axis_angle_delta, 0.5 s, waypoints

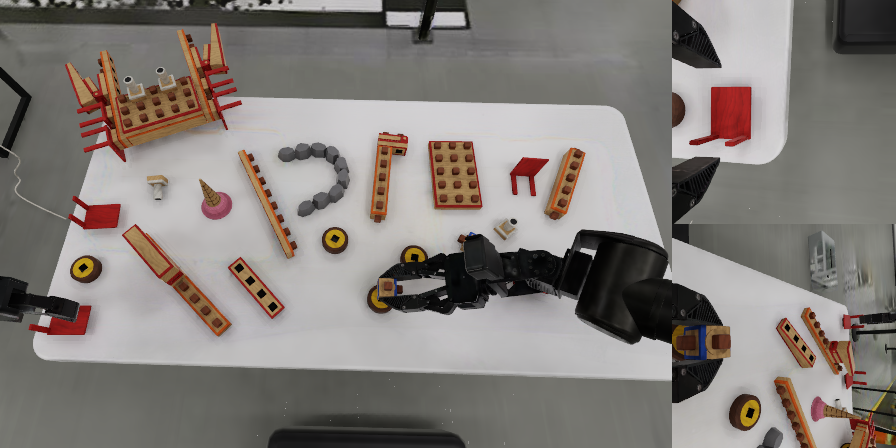R 376 -1 65, 1 85 -53, 100 -1 0, 31. L 318 569 67, 0 0 -100, -3 100 0, 85. Camera 213 86 740, 39 1 -92, 2 -100 0

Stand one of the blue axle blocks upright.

right position: -0.5 0.4 -1.1; rotation: 0.47 0.18 0.86 0.2; gripper: 0.0
left position: 0.0 0.0 0.0; rotation: 0.26 0.94 -0.21 0.1
